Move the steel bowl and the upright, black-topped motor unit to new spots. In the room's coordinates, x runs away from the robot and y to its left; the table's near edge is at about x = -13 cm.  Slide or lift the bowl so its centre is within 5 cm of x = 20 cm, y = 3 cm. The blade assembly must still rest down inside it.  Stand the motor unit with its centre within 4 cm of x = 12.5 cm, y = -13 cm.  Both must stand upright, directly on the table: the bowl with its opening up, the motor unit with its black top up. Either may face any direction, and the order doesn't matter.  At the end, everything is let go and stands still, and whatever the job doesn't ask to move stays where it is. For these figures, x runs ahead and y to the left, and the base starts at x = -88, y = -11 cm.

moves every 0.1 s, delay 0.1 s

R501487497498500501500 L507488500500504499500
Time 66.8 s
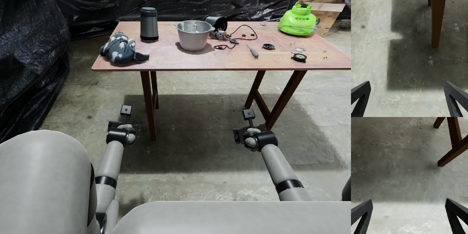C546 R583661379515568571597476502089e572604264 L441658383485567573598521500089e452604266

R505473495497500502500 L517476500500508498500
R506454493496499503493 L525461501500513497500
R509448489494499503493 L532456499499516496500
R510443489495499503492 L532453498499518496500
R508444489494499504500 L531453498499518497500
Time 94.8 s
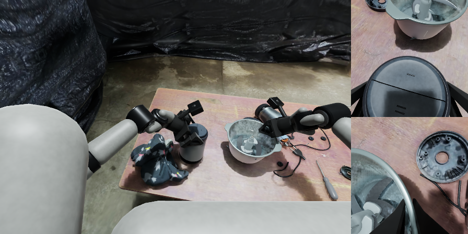C546 R586637362464581545591520537008e610575260 L520629350576564509518492402087e431584275

R498490503 L504483505
R498493503 L504486505
R498492503 L504487504
R498492504 L504487504
R498493504 L503489503
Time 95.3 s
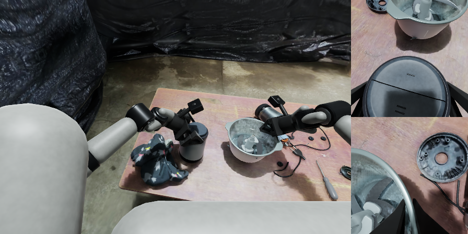C546 R586636362464581545591520537008e610575260 L521627351577563510518493402087e431584275

R498494503 L503492502
R499494503 L502496501
R499495502 L502497500
R500497502 L501498500
hold
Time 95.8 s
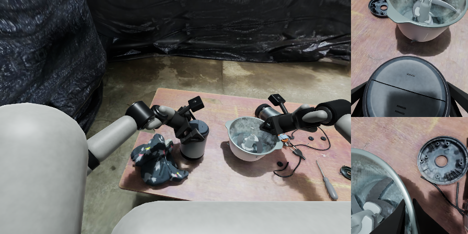C546 R585634363463581546591520538008e610574260 L521625351577562510518494402087e431583276

hold
L501498500
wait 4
R493501510 L503499494500501501490
R486501520 L507499488
R479498529 L509500484499502501490
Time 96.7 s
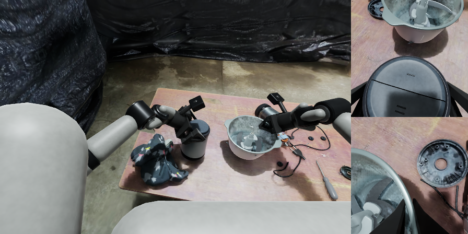C546 R583635367464581546591519538008e608575264 L524623349578562509516495401087e431583276

R475497531 L506504484
R482495524 L501506489
R483495523 L502506487499501501490
R480500524500499499492 L504505486
R482499520 L504505487
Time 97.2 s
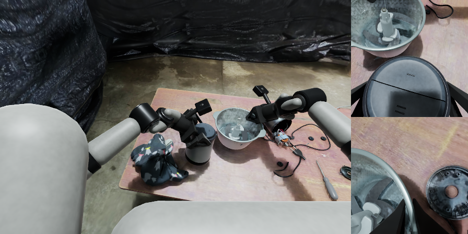C546 R575636379465581546591518538008e600576276 L527623343578562507513494401087e430584275

R476496520 L504505487500501501490
R474498523 L503506487
R479498518 L502506488
R474496517 L499506493
R473498519500499500492 L496506499
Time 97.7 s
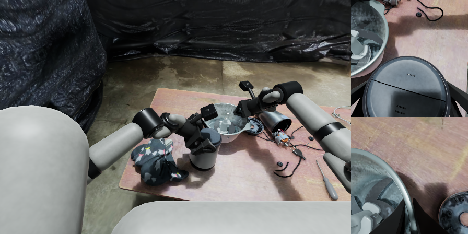C546 R563636387463581546590519539008e591576285 L530623338579561506512494401087e430584273

R479499514 L497506500
R474496513 L497505499
R470499514 L497505499
R475498511 L498505498
R473497510 L499503499
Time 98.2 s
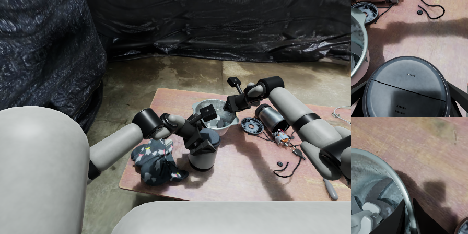C546 R552636394463581545590519540008e582576292 L529624338578562506512494401087e430584273

R475501510500499500492
R477501510
R480502508
R484506506
R491505503
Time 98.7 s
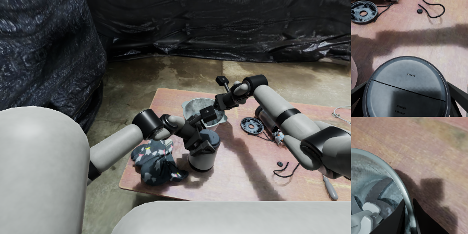C546 R543638398463581546590519540008e575575297 L529624338578562506513494401087e430584273

R495507500
R497507501
R496508501
R496504500
R496504500
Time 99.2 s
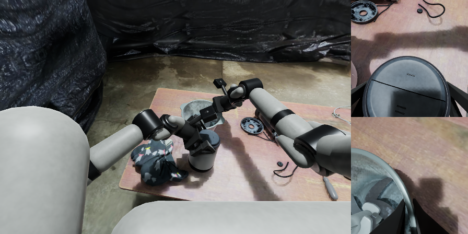C546 R542641398463581546590518540008e573575298 L529624338578562506513494401087e430584273

R498506499
R499509499
R500511497
R501509496499499500531
R501507496499499500531
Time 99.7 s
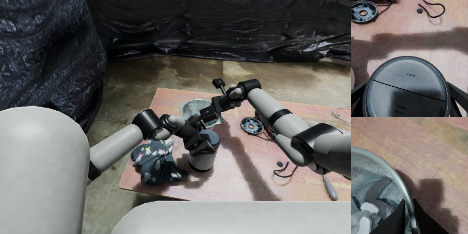C546 R541642400462580547589518541013e572575298 L529624338578562506513494401087e430584273

R501506496499500499525
R502507496498500499505
R502506496
R502507495
R499503497
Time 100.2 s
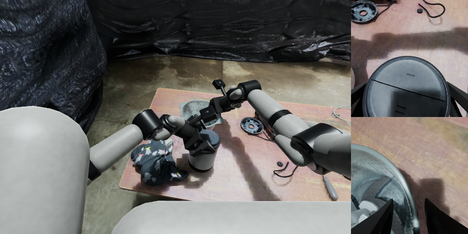C546 R541643399462580546589518541038e573575298 L529624338578562506513494401087e430584273

R500502498
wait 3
R503491495
R507484490
R513479489
R517482487
R517480484
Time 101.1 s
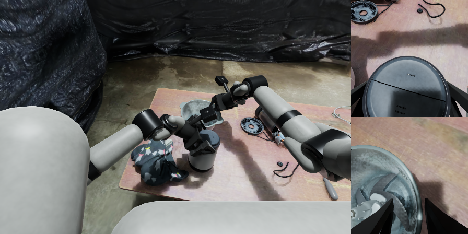C546 R543635395461580546589519542038e578576294 L529624338578563506513494401087e430584273

R518475483
R517477487
R521479486
R522480482
R526477481
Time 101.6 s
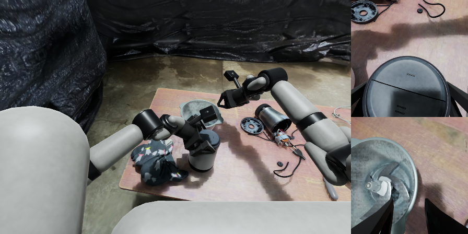C546 R549625388461580545588520542038e587577288 L529624338578563506513494401087e430584273

R519486488
R522493489500502499500
R528495486500503500500
R536495483499504499500
R526497489499503499500
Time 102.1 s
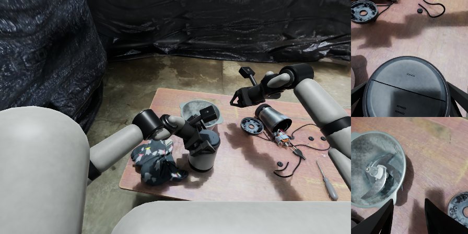C546 R563618381463580547590519539038e596576281 L529624338578563506513494401087e430585273

R523498489500502499500 L507499502
R528497488500502500500 L514499504
R537499485500503500500 L519497506
R526499491 L515493506
R521499489500501500500 L515493508
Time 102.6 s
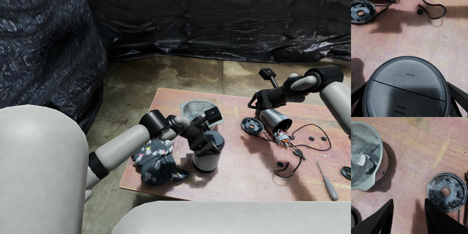C546 R578616376467581549592518534038e604575273 L534625339578563506513493401087e434586275

R525497488500502501500 L518496509
R536497486500503500500 L522496509
R524498491e513488488 L517493506
R521499490499501500500e512489488 L516493507
R529497489500502500500 L518496509
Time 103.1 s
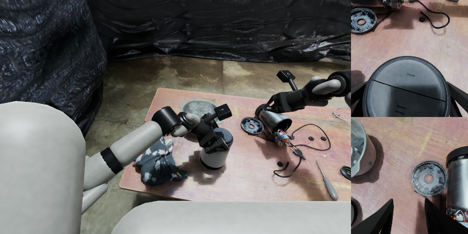C546 R589615371466580549593519532038e609571266 L542625342578563506513493401087e441588279

R536498486500503499500 L522496510
R523499490 L517493507
R520500489500501500500 L517492508
R526496489501502501500 L518495510501499500490
R536498486 L521495511
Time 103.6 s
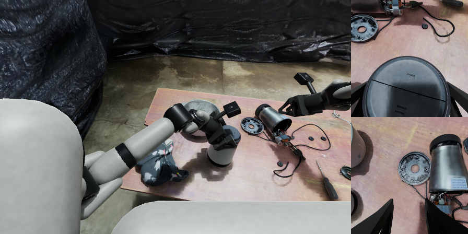C546 R604614366469580551594518528038e614568260 L550626346577563506514493401087e448589284

R522499490 L517492507
R523501490499502500500 L520492511
R526498489499503501500 L524495516
R522499492 L530494518
R508501497 L531489516
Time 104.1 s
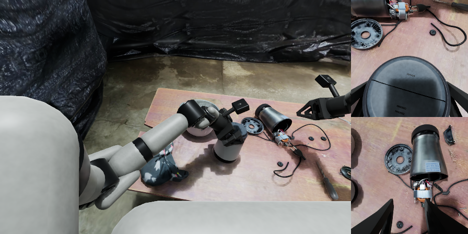C546 R617612361472581552595518524038e616565256 L559627352576564507515493401087e458588288

L523488511502502498490
R497500500 L518492509
R498499500 L515497509
L514498508
L511493505
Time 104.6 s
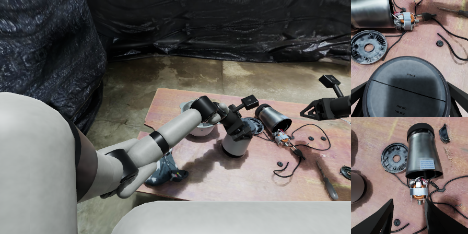C546 R617613361471581552595519524038e617564255 L567628356577564507515494401087e466587292

L508494504
L506497504
L504500504
L504500502
L504501501
